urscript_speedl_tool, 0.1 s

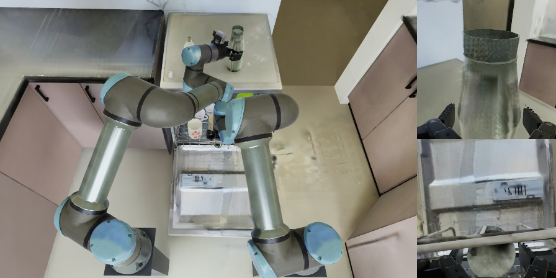R 78 1245 722, 0 100 -1, -100 0 9, 75. L 140 816 988, 66 39 64, 70 0 -72, 88. Camera 305, 1 86 51, 100 -2 0

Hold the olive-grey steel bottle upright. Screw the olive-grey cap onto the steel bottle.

speedl(in_tool([0.000, 0.000, 0.000, 0.00, 0.00, 0.00]), a=5) # right
rq_move(35) # right
speedl(in_tool([0.003, -0.006, 0.057, 0.00, 0.00, 0.00]), a=5) # left
rq_move(0) # left
